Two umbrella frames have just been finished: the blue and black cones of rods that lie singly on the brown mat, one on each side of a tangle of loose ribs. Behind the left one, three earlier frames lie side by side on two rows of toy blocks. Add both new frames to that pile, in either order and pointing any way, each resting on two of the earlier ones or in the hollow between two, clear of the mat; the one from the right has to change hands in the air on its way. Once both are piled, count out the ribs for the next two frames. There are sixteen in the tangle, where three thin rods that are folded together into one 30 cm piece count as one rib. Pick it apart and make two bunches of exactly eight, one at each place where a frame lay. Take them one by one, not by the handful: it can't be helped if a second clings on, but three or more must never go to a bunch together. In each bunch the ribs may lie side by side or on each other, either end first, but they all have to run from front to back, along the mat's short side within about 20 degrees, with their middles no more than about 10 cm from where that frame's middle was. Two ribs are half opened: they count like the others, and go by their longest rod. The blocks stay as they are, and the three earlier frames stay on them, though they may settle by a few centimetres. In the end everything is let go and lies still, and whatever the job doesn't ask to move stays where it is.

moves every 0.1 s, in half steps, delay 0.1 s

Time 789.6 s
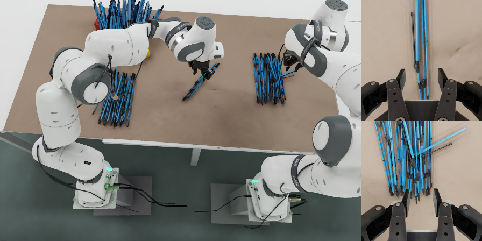C568 R623735407500600500600500492037e606637293 L525761412501600498575498434055e428658350

L510540525504496504500
L506534522504496502500
L505530520506496502500
L507530520508496499500
L509532519508496499500
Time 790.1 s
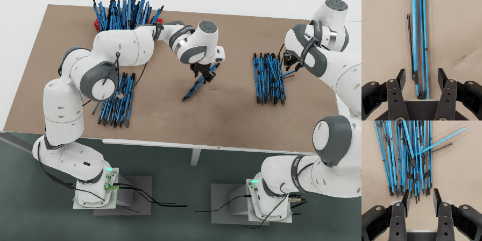C568 R623735407500600500600500492037e606637293 L526769413500600496575498433055e431663354

L511534517508496499500
L509534515508496499500
L509522515508496499500
L507512516508496497500
L507502518508496497500
